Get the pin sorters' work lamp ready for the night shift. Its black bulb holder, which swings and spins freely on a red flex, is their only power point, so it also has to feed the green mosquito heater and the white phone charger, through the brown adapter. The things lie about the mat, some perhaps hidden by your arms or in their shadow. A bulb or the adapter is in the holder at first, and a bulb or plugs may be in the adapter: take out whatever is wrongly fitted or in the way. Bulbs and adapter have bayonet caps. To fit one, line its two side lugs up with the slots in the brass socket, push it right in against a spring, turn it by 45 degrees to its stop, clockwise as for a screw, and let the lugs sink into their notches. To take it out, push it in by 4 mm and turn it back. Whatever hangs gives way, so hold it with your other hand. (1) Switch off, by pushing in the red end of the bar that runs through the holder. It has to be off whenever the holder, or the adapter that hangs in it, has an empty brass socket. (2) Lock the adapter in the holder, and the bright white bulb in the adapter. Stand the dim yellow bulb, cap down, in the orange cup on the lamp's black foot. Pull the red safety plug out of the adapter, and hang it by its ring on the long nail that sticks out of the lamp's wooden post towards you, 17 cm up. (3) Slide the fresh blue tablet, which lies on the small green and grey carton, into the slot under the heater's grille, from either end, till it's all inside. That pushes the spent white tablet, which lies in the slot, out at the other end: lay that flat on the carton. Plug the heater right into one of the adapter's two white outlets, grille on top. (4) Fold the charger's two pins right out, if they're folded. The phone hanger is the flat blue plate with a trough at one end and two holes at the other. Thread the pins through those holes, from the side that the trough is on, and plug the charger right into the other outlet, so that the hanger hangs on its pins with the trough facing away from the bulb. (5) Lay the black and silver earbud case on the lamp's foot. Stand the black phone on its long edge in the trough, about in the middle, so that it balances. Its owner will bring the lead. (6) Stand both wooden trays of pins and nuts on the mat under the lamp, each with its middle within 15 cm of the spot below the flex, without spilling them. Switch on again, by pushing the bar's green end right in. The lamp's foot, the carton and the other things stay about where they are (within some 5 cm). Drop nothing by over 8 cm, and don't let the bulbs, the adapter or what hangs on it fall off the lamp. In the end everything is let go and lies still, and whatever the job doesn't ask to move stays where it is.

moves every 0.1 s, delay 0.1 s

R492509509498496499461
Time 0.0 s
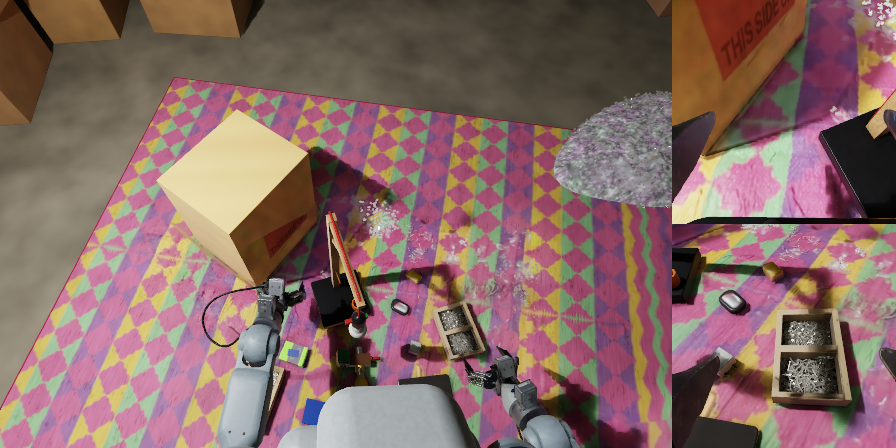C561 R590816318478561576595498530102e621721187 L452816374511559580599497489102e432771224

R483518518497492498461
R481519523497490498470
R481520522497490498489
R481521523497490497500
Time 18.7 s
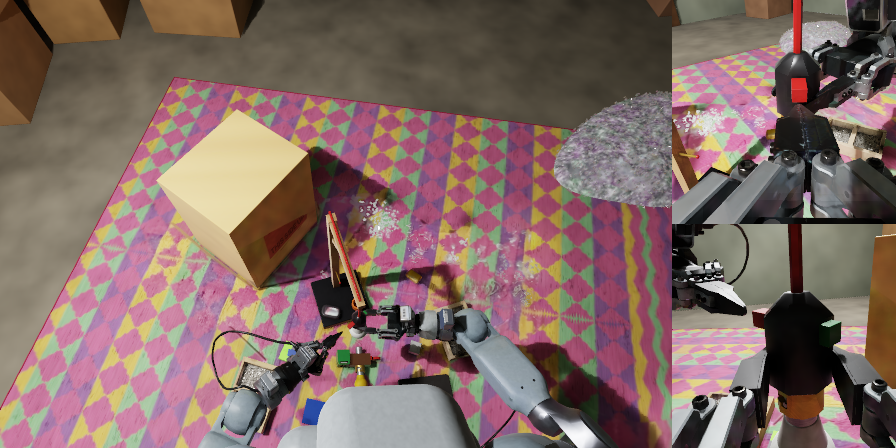C561 R502786332400501507507500600038e617755251 L496780323574517565566500425000e407746194

L512500509
L510499509
L509499508
L509499508
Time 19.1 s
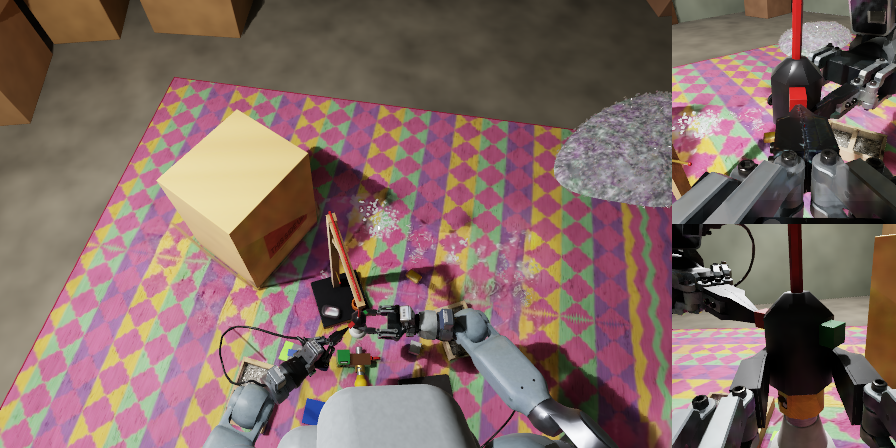C561 R502786332400501507507501600038e617755251 L500781327574517565566499425000e409749196

L506499505
L503499502
L498499497
L494499493
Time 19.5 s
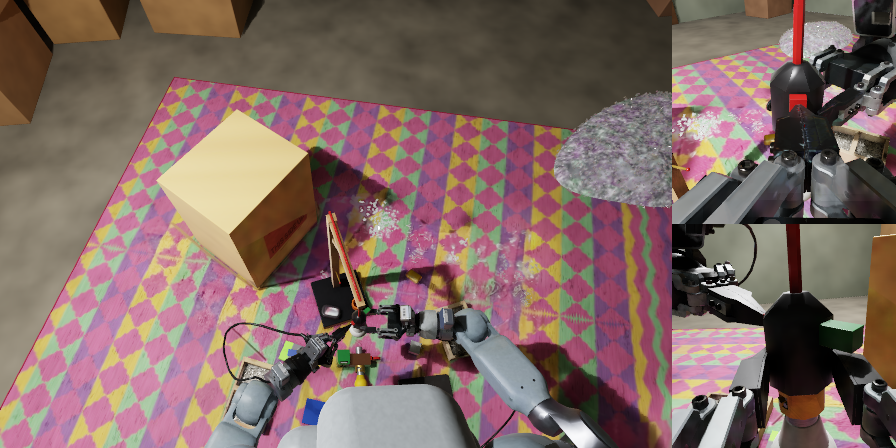C561 R502786332400501508508501600038e617755251 L501781328574517565566499425000e410751198

L492500492
L493500493
L494499494
L494499494
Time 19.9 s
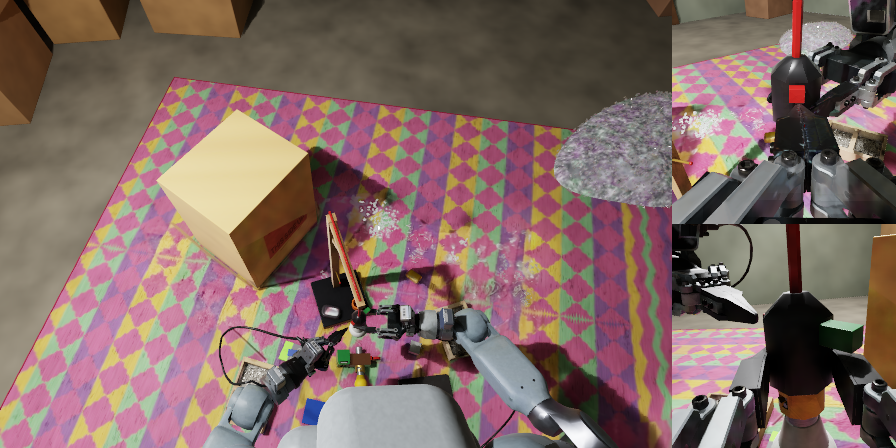C561 R502786332400501508508501600038e617755251 L499781326574517565566499425000e409748196

L494500494
L495500495
L498500497
L499499498
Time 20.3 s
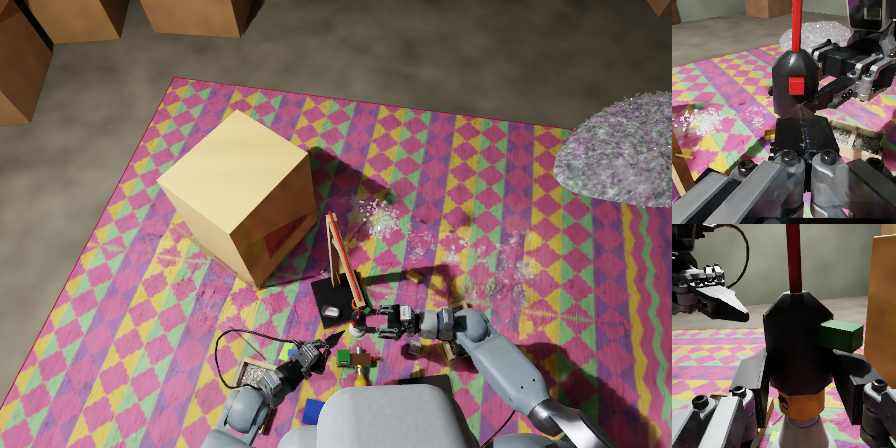C561 R502786332400501508508501600038e617755251 L497781324574517565566499425000e408746194

hold
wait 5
R500501499500496500490 L496507494499496501540
R499501499500493500490 L491515488497493503540
R500501501501496500490 L498526490495490504540
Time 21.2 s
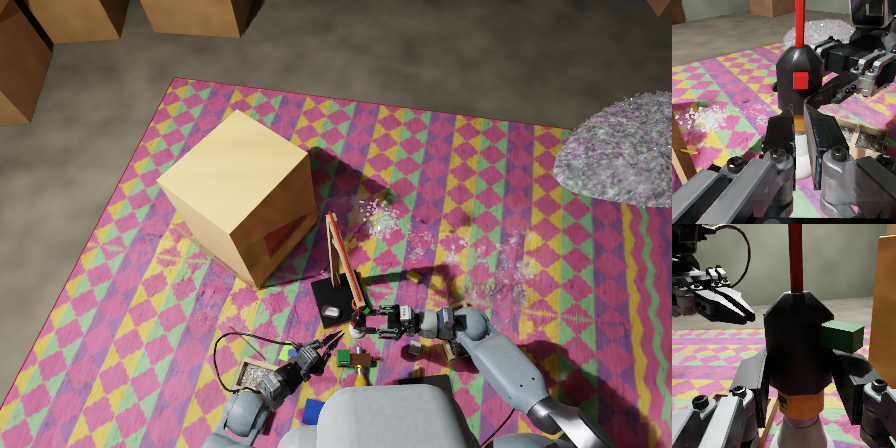C561 R502786331400500504504501600038e616755252 L495782323572518567568499427018e409746192

R500502501 L506532498494487505540
R500502500 L513533499493487504538
R500503500 L513529499494489503526
R500503500 L510522500496492503511
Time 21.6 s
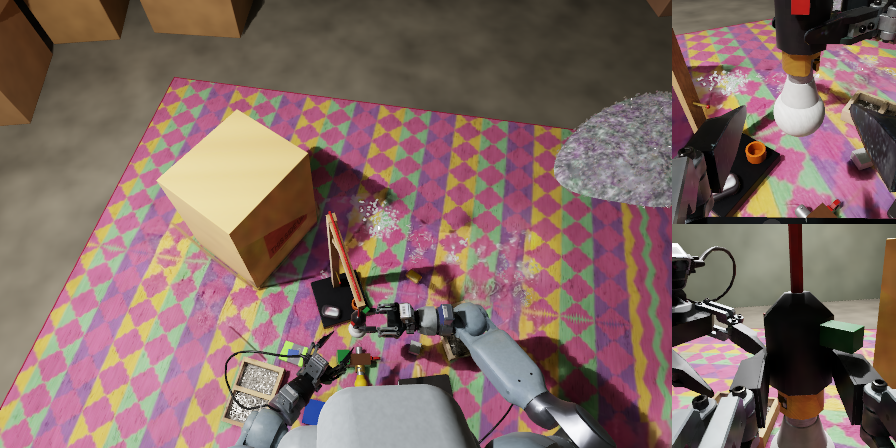C561 R502786332400500502502500600038e616755255 L497794322558529576580500440071e418747185

R500502500 L509516504498495502500
R500502500 L509511509499497501500
R500502500 L507509510
R500502500 L506507509499498500500
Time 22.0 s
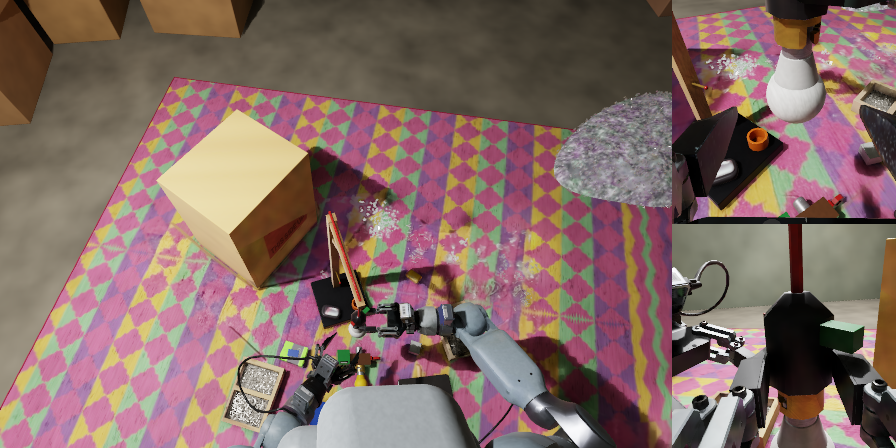C561 R502786332400500502502500600038e615755255 L500800323552532579584500445077e425750185

R500502500 L505507507
R500502500 L505505506
L503506505500499501500
L504505505
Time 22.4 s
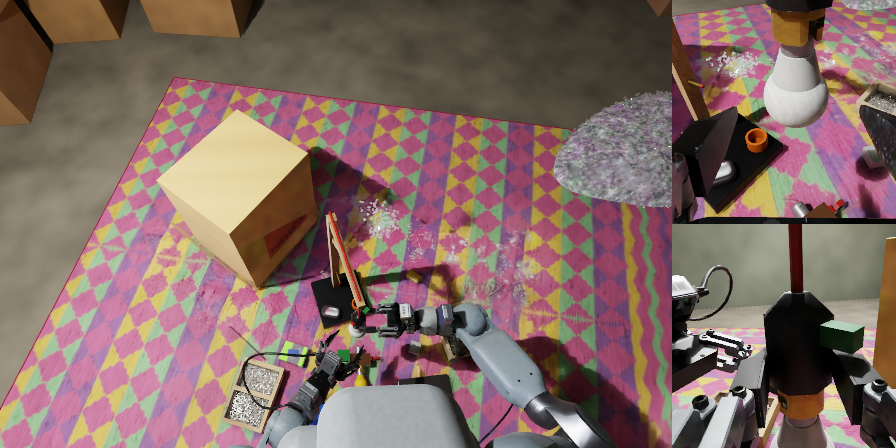C561 R502786332400500502502500600038e615755255 L502803326550533580585500447077e427753187

L505505505499499500500
L503504505e497504507
L502502503e495502505
hold
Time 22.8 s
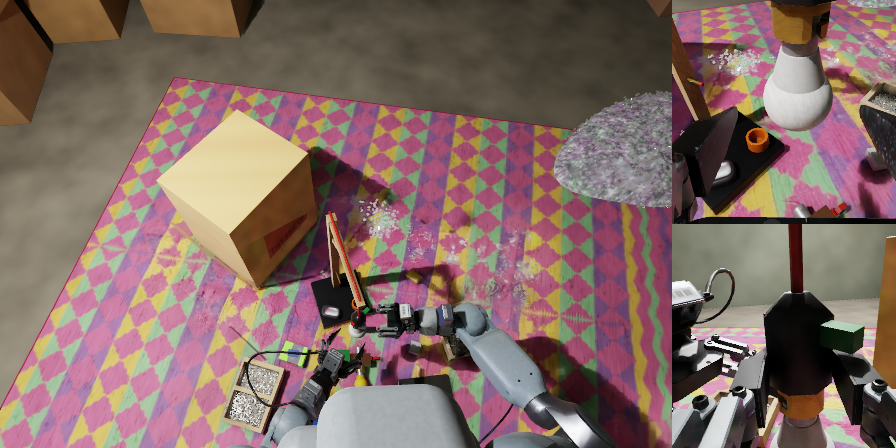C561 R502786332400500502502500600038e615755255 L503804327549534580585500448077e428754188

hold
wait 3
L503503506
L507506512
L508506514
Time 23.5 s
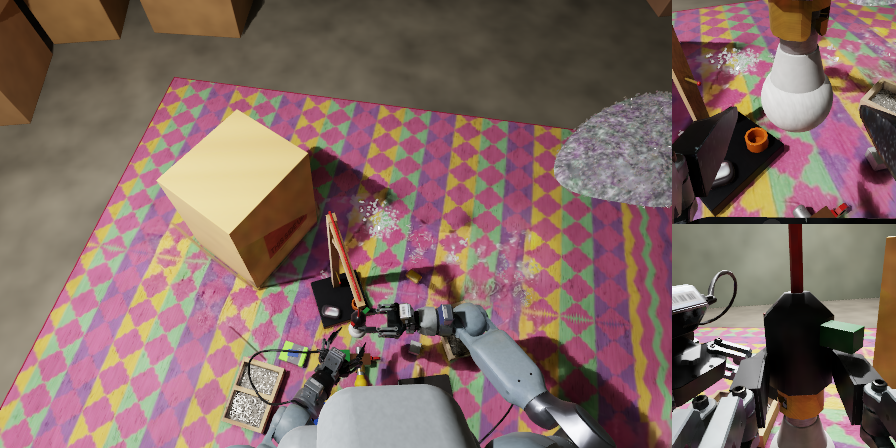C561 R502786332400500502502500600038e615755255 L504805329549534580585500448077e428756190

L507505512
L506504509
L504502505e495504509
L504502504e492503509
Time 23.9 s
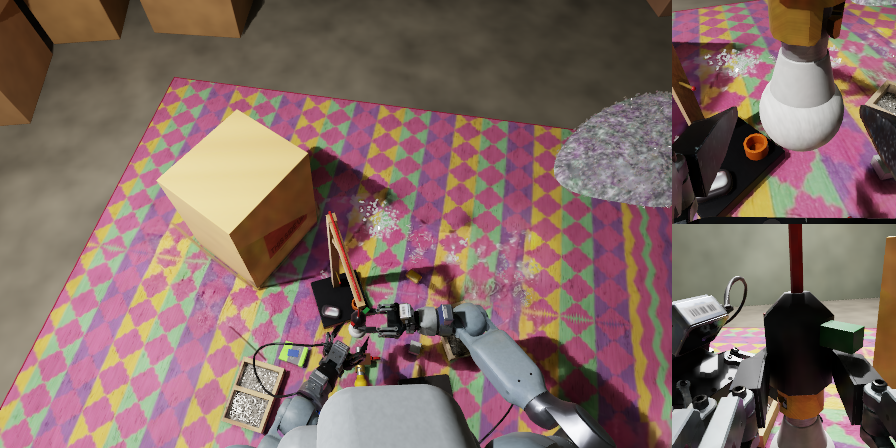C561 R502786332400500502502500600038e615755255 L506807333549534580585500448077e430759194

L504503505
L505503506500499500500
L504503506
L505502505e497504509
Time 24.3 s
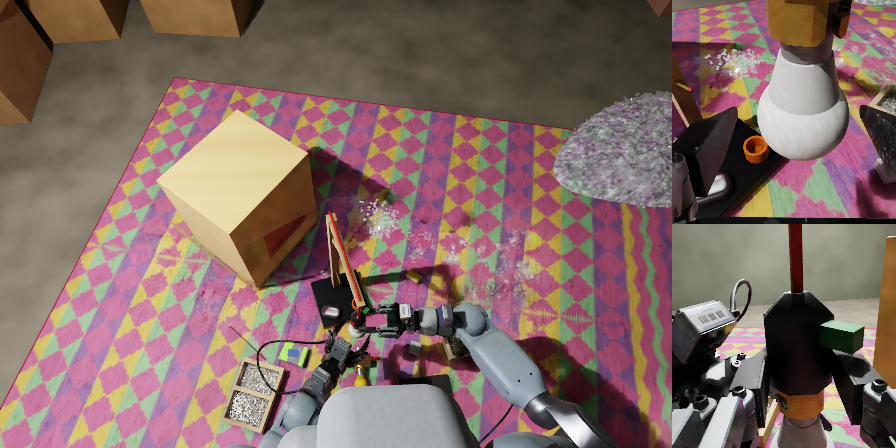C561 R502786332400500502502500600038e615755255 L507808335549534581586500448077e429761197

L502501504e495502508
L501501501
L501501500500501500460
L501500500500500500460
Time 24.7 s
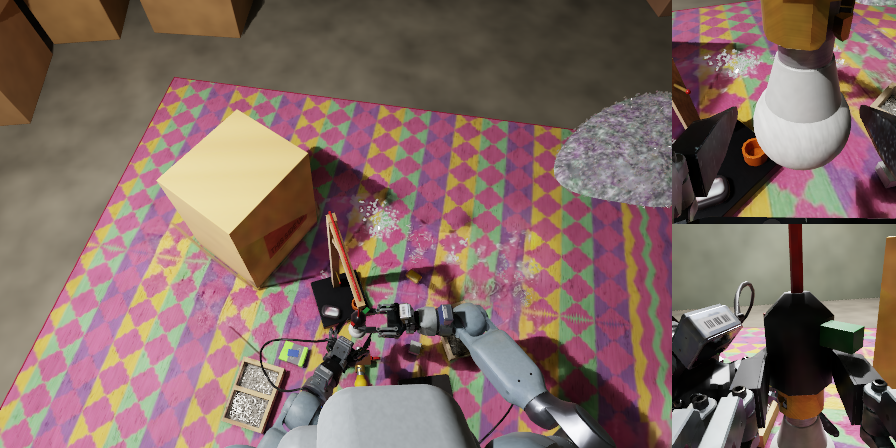C561 R502786332400500502502500600038e615755255 L508809336548534581586500449072e428761199

L500499500500500500460
L500499500500500500460
L501499500500500500460
L501499500500500500460
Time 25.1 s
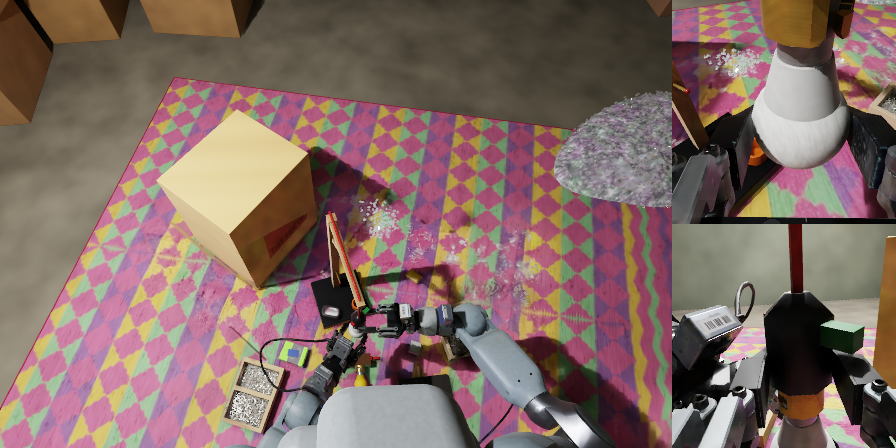C561 R502786332400500502502500600038e615755255 L508809336548534581586500448052e428761199

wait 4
L500497500
L500495500
L500493500
L500493500
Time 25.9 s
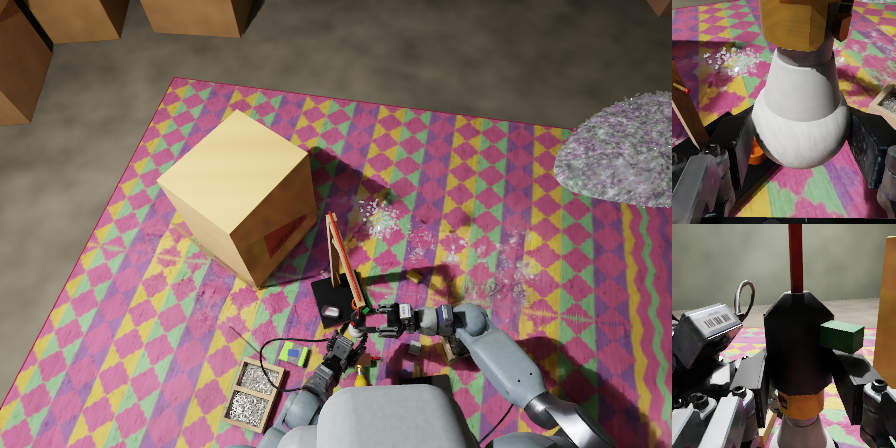C561 R502786332400500502502500600038e615755255 L508808336548535580586500449052e428761199

L500495500
L500497500e495499503
L500497501e495499503
L501497501
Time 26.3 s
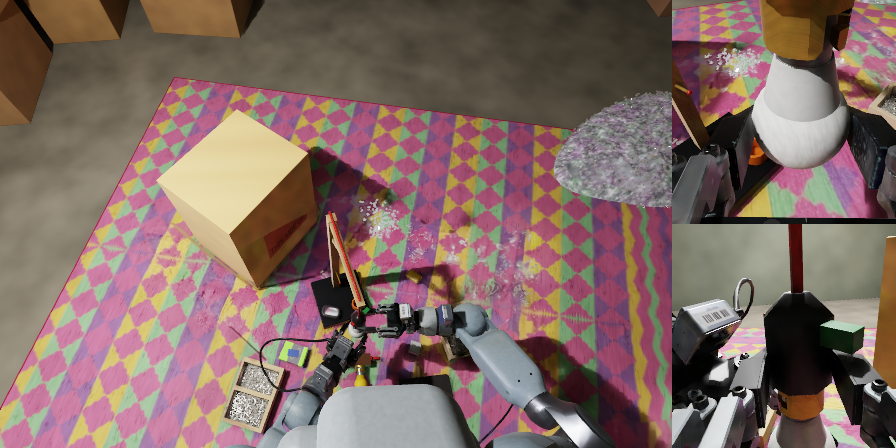C561 R502786332400500502502500600038e615756255 L508808336548535580586500449052e427761199

L501497501
L501497501
L501497501
L501497501
L501497501
L501498500
L500498500
L500498500
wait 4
L502499500501508500490
L503500499501515500490
L503500499501518500490
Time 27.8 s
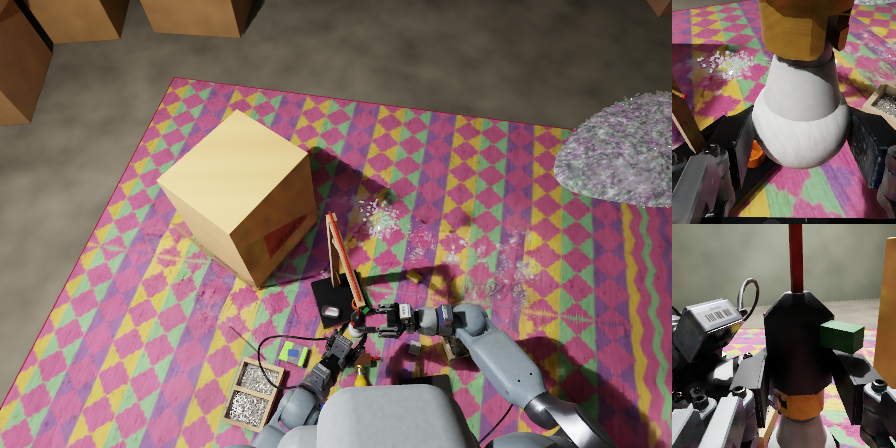C561 R502786331400500502502500600038e615756255 L508807336554534577582500443052e424761202

L503500499500518500490
L503500499500519501490
L502500499501519501490
L502500499501518500490
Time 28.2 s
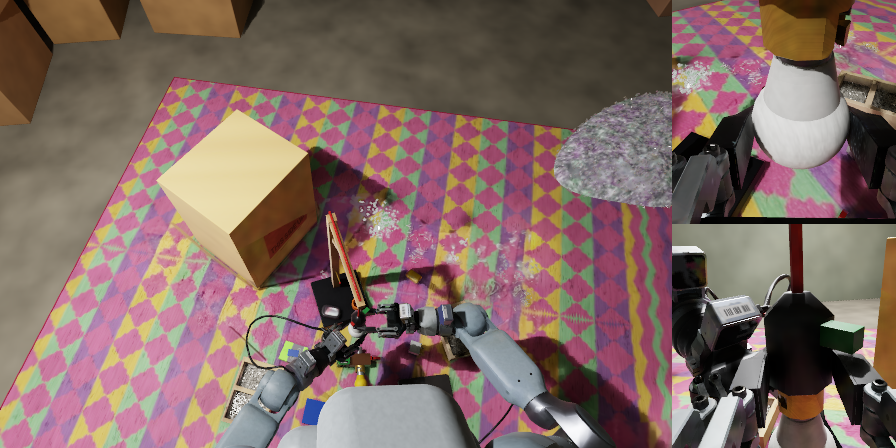C561 R502786331400500502502500600038e615756255 L509807335572535560564500423052e412760213

L502500498500518500490
L502500498500518500490
L502500498500518500490
L502500498500518499490
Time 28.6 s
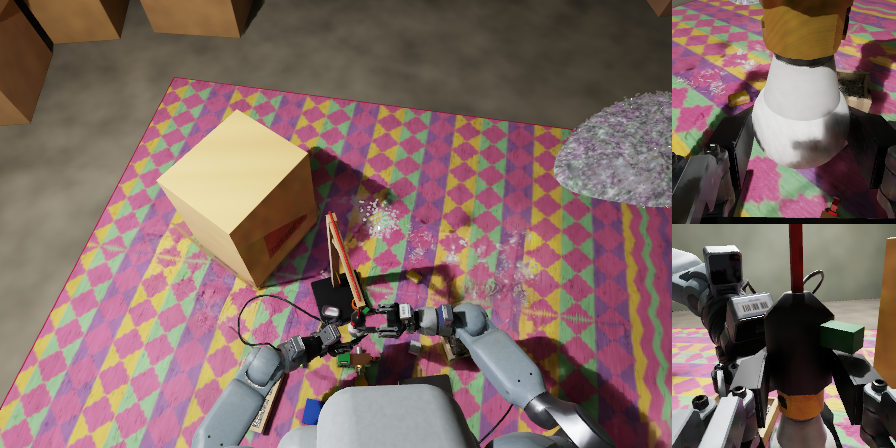C561 R502786331400500502502500600038e615756255 L510807334585535540542501409052e406759226

L502500498500518499490
L501501499500511500490
L501503501499503500490
L501505501
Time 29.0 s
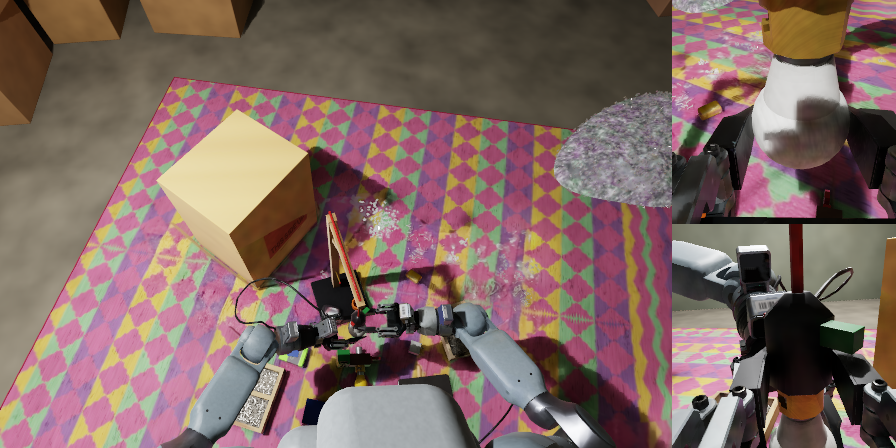C561 R502786331400500502502500600038e615755255 L510807333591534523524501403052e405759237

L501507501
L500509500
L500511500
L499512500
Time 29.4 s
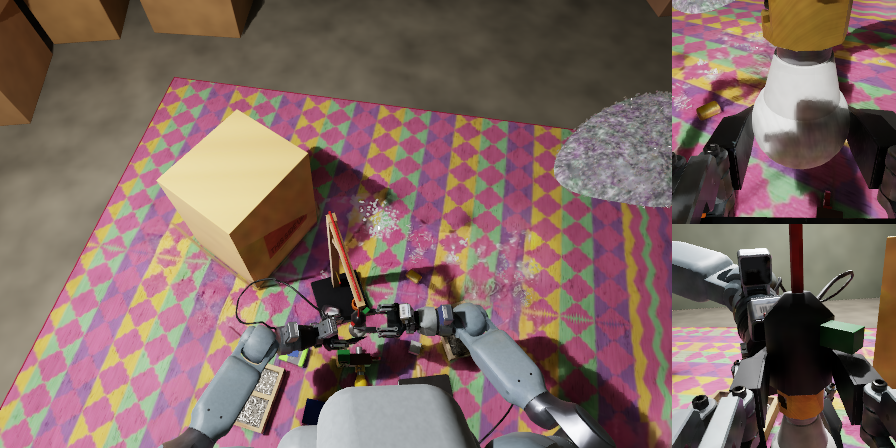C561 R502786331400500502502500600038e615755255 L511809333591533523524501403052e405759237

L499509500
L499507500
L499506500
L499506500
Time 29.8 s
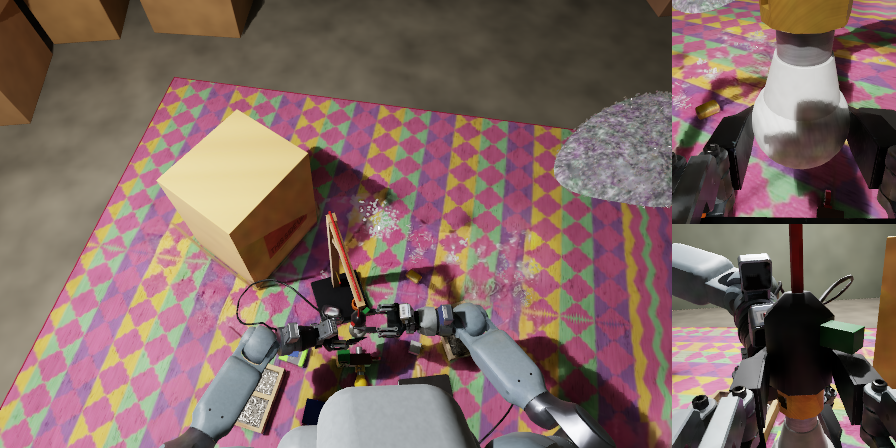C561 R502786331400500502502500600038e615755255 L511810333592533523524501403052e406760238

L499506500
L499504500
L499502500
hold
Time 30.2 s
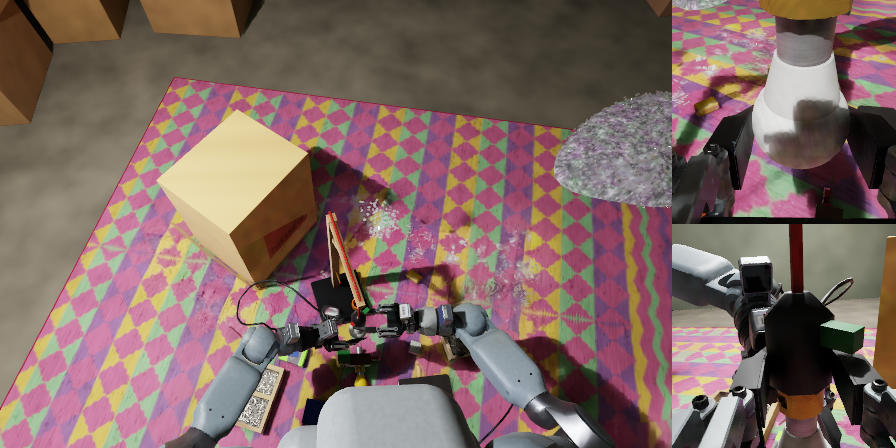C561 R502786331400500502502500600038e615755255 L511811333591534523524500403052e406760238

hold
L499508500
L499515500
L497523499502502504490
L494526499504503507490
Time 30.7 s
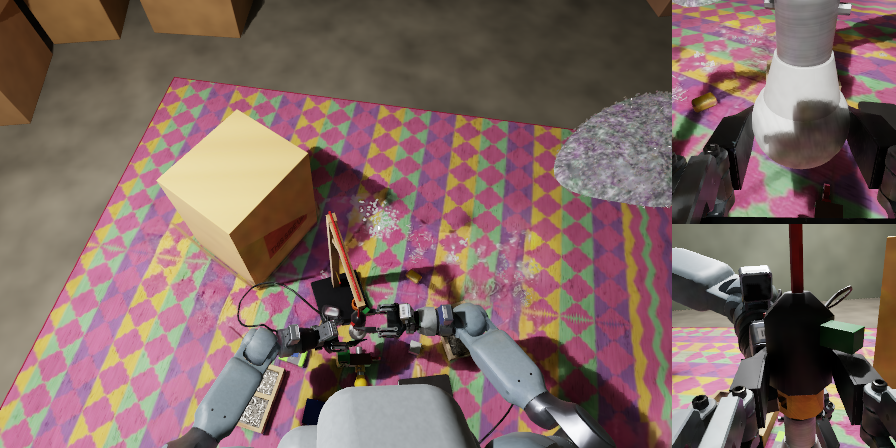C561 R502786331400500502502500600038e615755255 L511815333591535522523501403052e407760238

L491521499506504511490
L489517497508506515490
L487511497509507516490
L488510497509507515490
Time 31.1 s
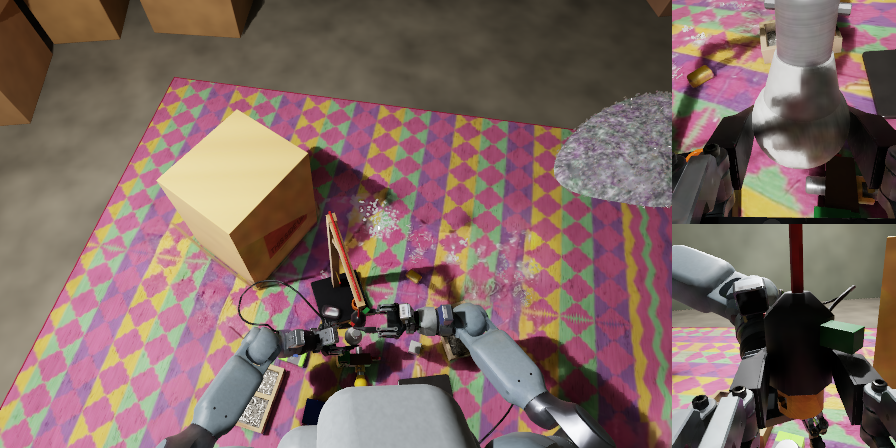C561 R502786331400500502502500600038e615755255 L507825331585549520515514402052e405759240

L489511495509506515490
L489511495509506515490
L489511494509507515490
L489511495509507515490
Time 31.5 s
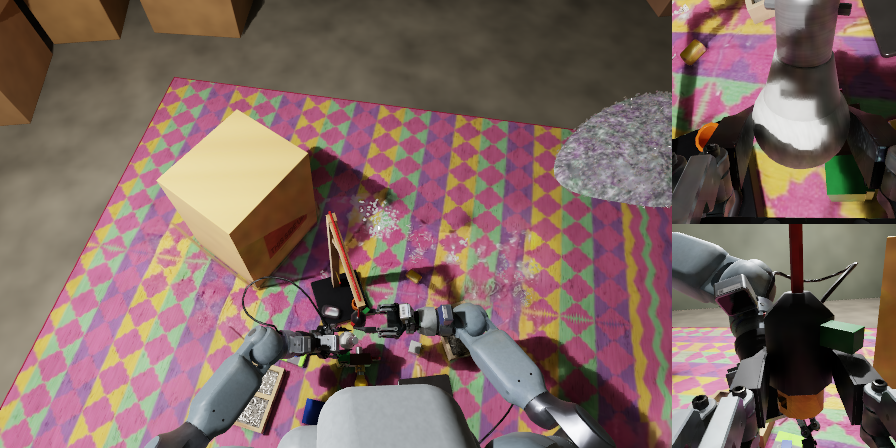C561 R502786331400500502502500600038e615755255 L501830330574564520502528404052e401756241

L489511495509507515490
L489511495509507515490
L489511495509507516490
L489511495509507515490
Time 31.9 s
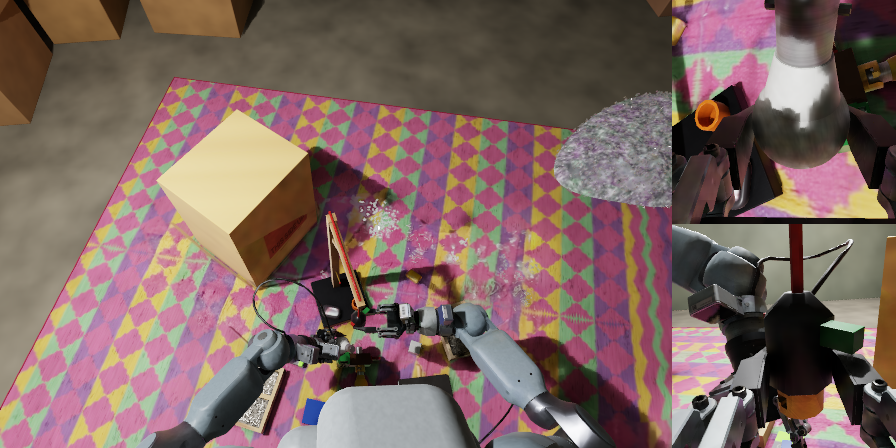C561 R502786331400500502502500600038e615755255 L496836328560577523485539409052e398754242

L490511495508507515490
L488512495508507516490
L490511494508507515490
L489512494508507515490
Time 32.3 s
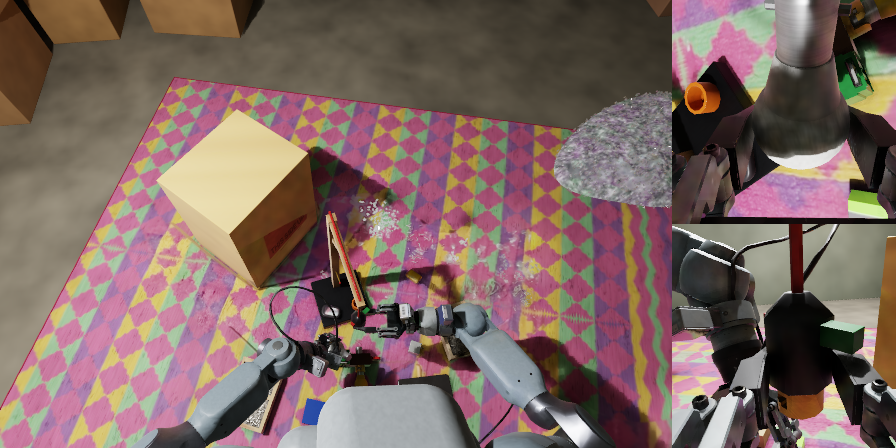C561 R502786331400500502502500600038e615755255 L491842326544585529466545417052e397753244

L489513493508507515490
L489513494509507515490
L490513493508507515490
L491513492508506515490
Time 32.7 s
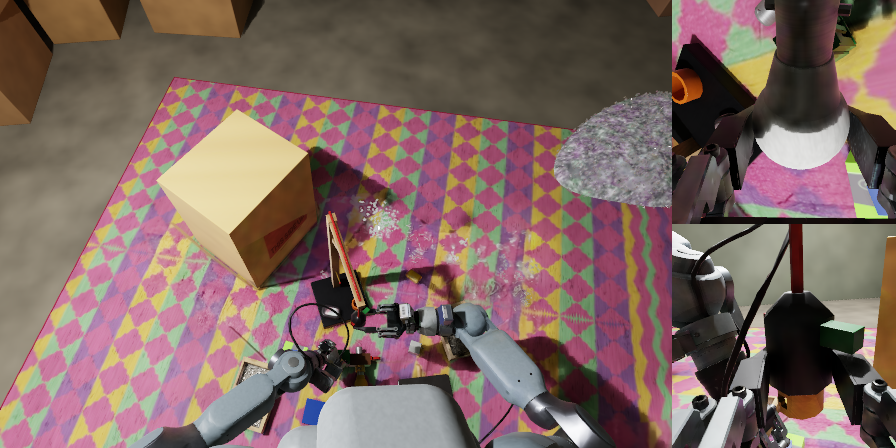C561 R502786331400500502502500600038e615755255 L485847325527589537448546428052e397753245

L491513494508506515490
L491514492507507515490
L489515493508507516490
L489515493508506516490
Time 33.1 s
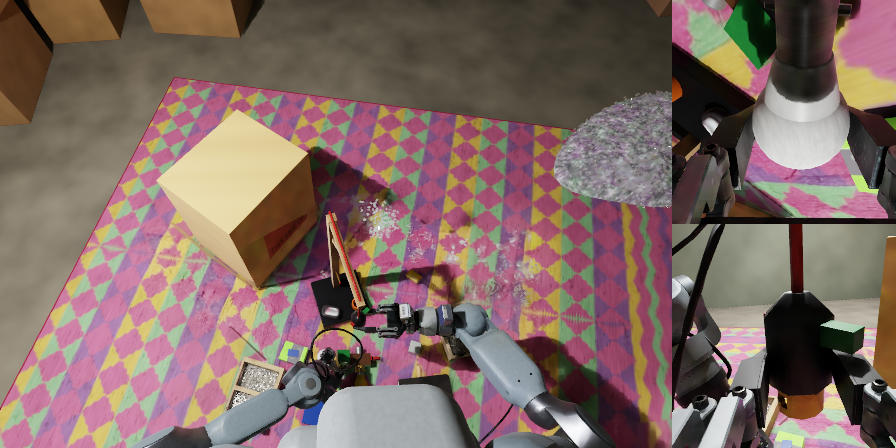C561 R502786331400500502502500600038e615755255 L481852323511588547432541439052e400755246

L489516492507506515490
L489514494507506514490
L492510495504504510490e509508491
L496510496502502506490e509508488
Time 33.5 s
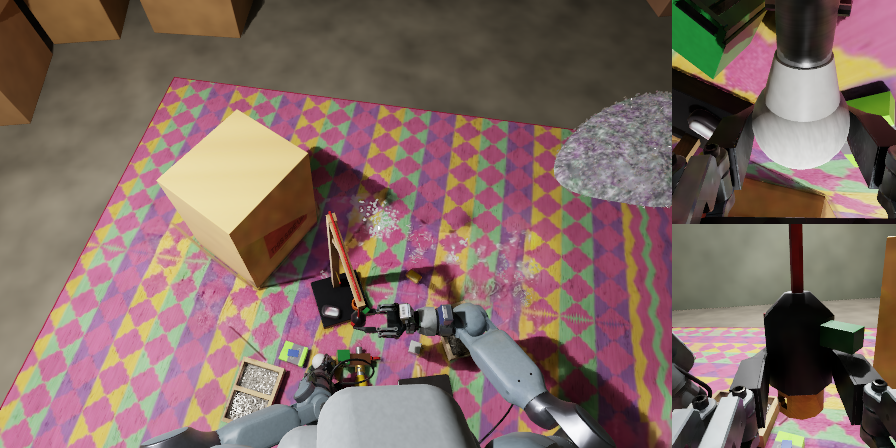C561 R502786331400500502502500600038e615755255 L477857321498582557420532449052e403757246

L495511498502501504490
L494511497501501504490
L496509498501501503490
L497508498501501503490e507505490
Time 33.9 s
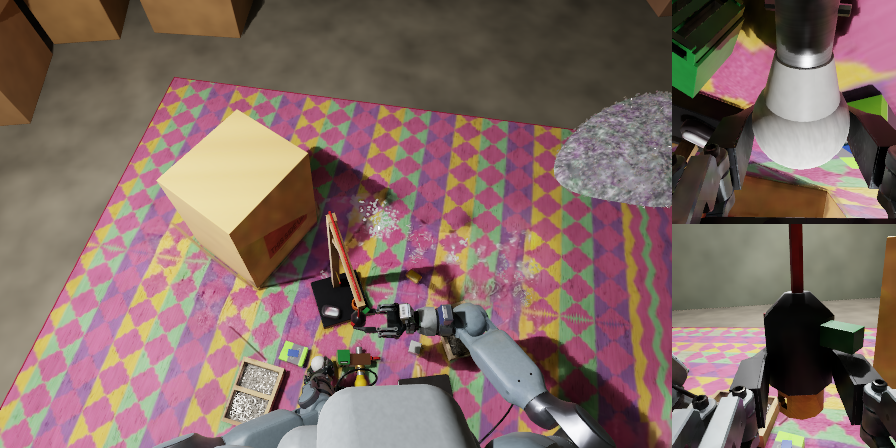C561 R502786331400500502502500600038e615755255 L475860321494580559417529452052e406760243

L497509498501501503490e508506488
L496509497501500503490
L496506499
L498503499
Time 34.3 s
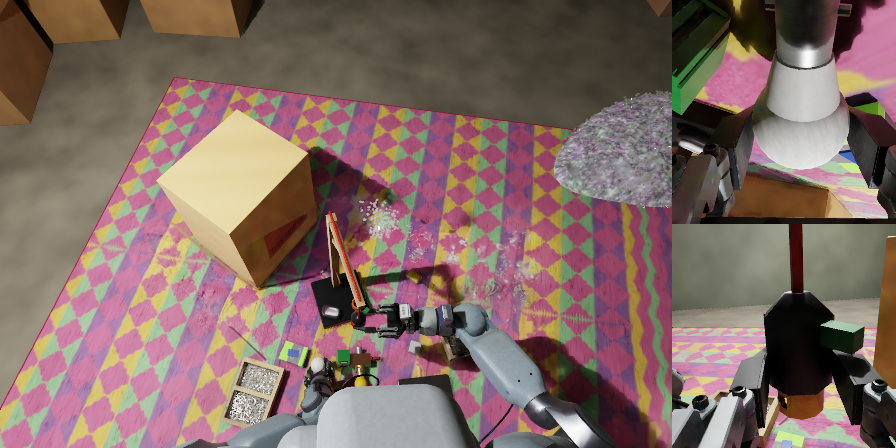C561 R502786331400500502502500600038e615755255 L475863320492579561415527454052e409762241

L499501499
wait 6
L499504499
L499507499
L500508499
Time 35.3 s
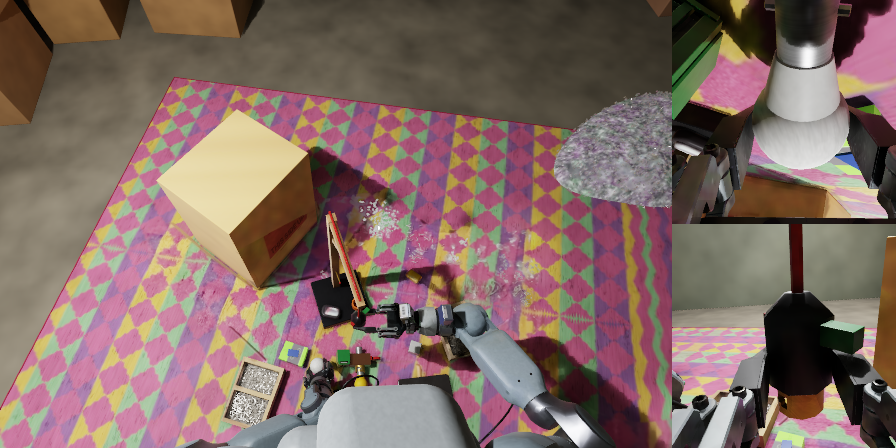C561 R502786331400500502502500600038e615755255 L474864320491579561415526454052e409762240

L501508499501500499490
L501508499e507504489
L500507497e507504487
L500504499
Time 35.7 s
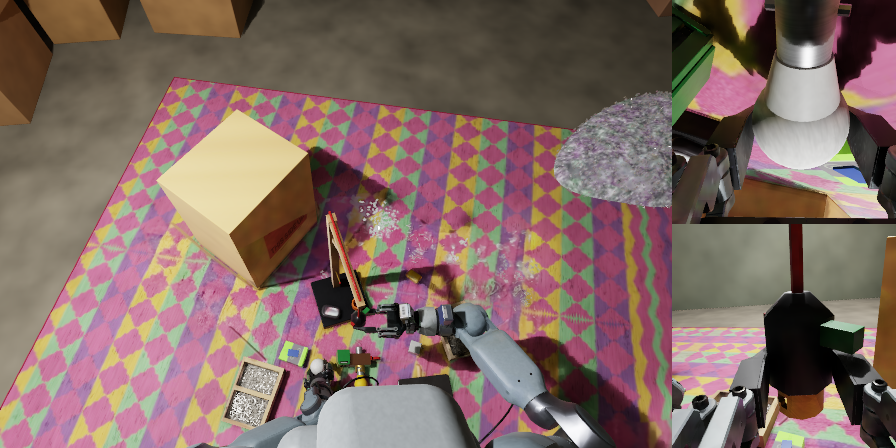C561 R502786331400500502502500600038e615755255 L474867320492578562415527454052e410763239

hold
hold
hold
hold
L500500500500501500520
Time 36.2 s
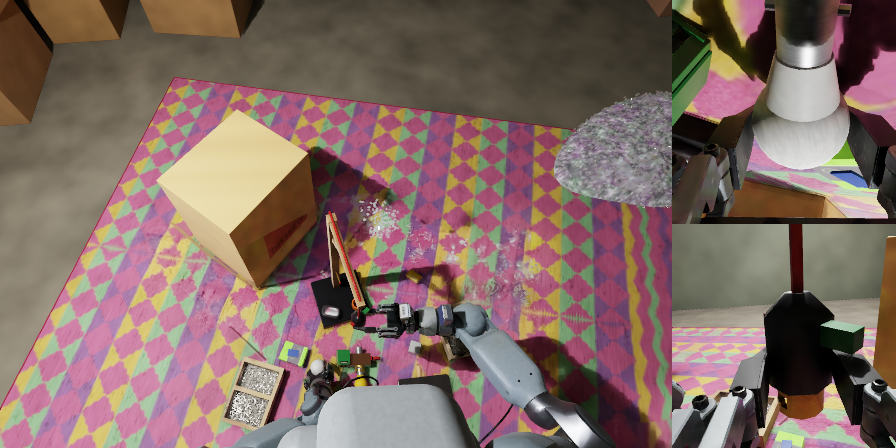C561 R502786331400500502502500600038e615755255 L474868320492578562416527454052e411763237

L500500500500501500520
L499500500500500501518
L499500500500500501506
hold
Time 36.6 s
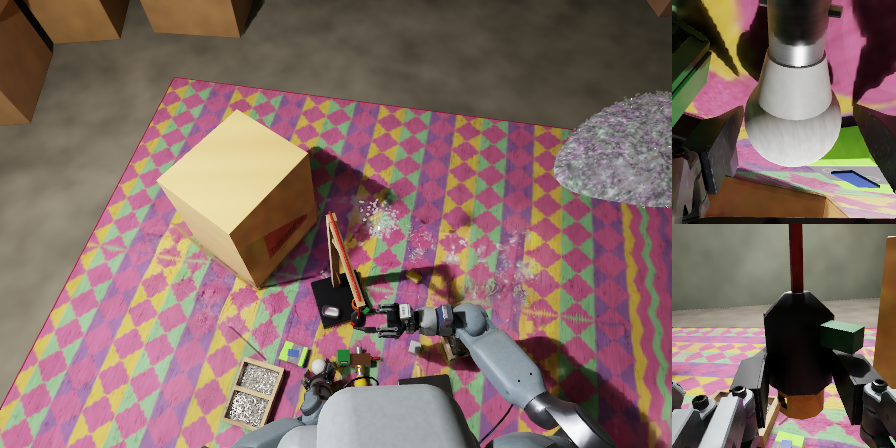C561 R502786331400500502502500600038e615755255 L474868320492578562415527454070e411763237

hold
hold
hold
hold
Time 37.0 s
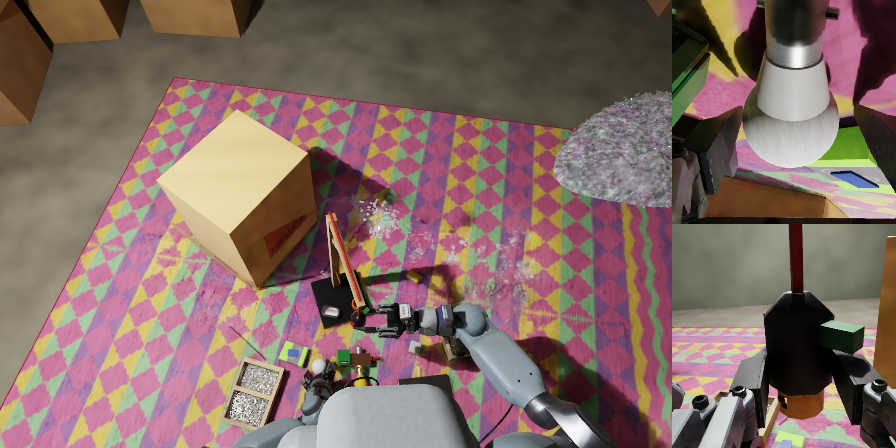C561 R502786331400500502502500600038e615756255 L474868320492578562415527454071e411763237

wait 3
R500501500500500500530 L501487493
R500502500500500500530 L502473486
R500502500500500500528 L504475485
R501501500500500499511 L505477488501501493505
L504476490502501488505e478482478
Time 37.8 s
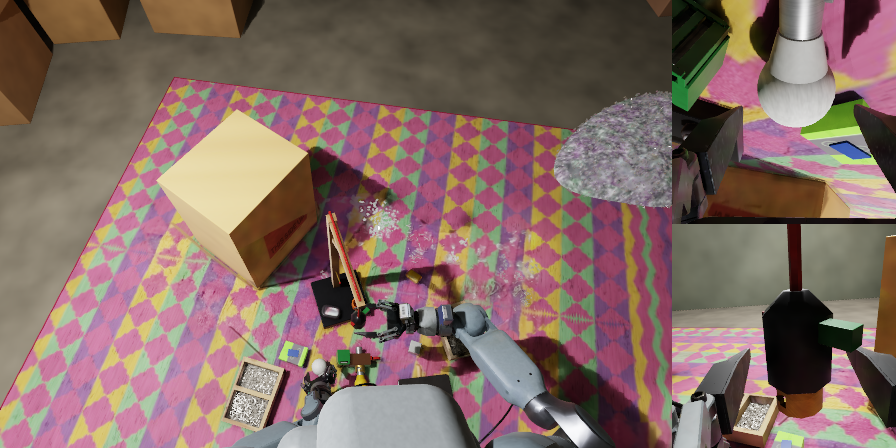C561 R502787332400500502502500600066e615756255 L475859316493578562415528455071e407761235

L500480494503501485500e476479475
L502486498503501482500
R515501499 L497490500503501484500
R530501499 L497491501503501486500
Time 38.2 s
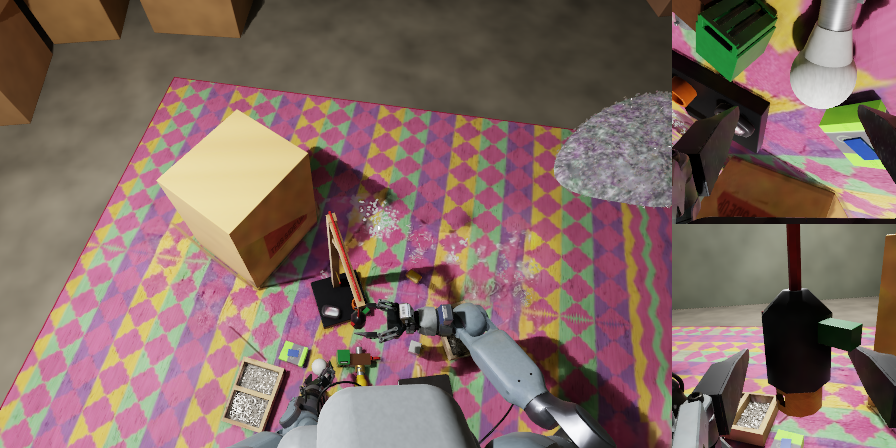C561 R503786331400501502502500600067e616755254 L477852315512575565423549458075e399753228

R531502501 L498494500502501490500
R529510500499500498494 L498494500502501489500e492489487
R530516498500499496494 L500492500502502486500e491488486
R524516500500500496495 L494497499501501491500
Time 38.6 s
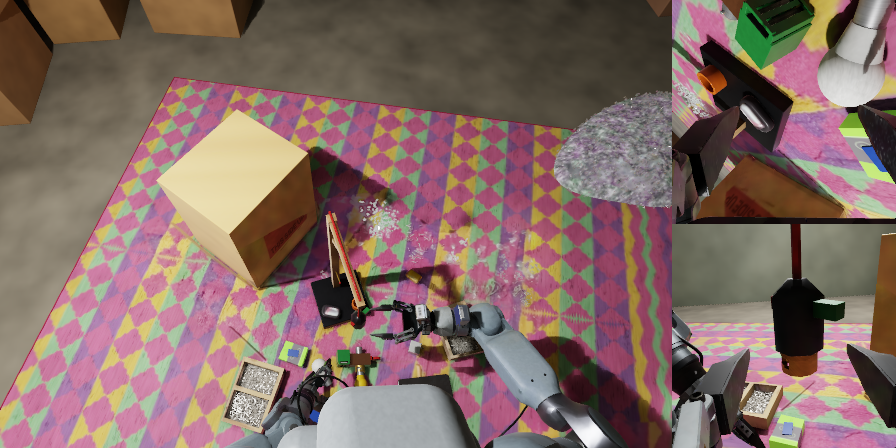C561 R514788331400502501501500600065e620752253 L479848315528568567434564462075e394748224

R512523499500501495500 L494497500501500493500
R503532496500500492500 L499495500502501490500
R502539494499499490500 L497495500502501489500
R501523496499499495500 L495500499500500494500
